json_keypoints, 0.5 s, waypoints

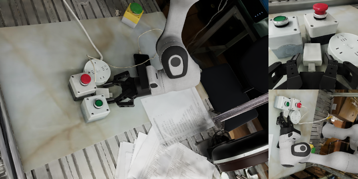R 570 -70 25, -24 -79 -56, -96 28 1, 52. Camera 810 -407 749, -26 51 -82, 40 83 39
{"arm": {"points": [599.0, 25.5, 92.4, 605.1, -80.1, 25.1, 535.8, -59.6, 25.5]}}

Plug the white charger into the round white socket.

{"arm": {"points": [596.5, 17.8, 86.5, 601.2, -87.4, 19.6, 535.5, -68.2, 19.8]}}
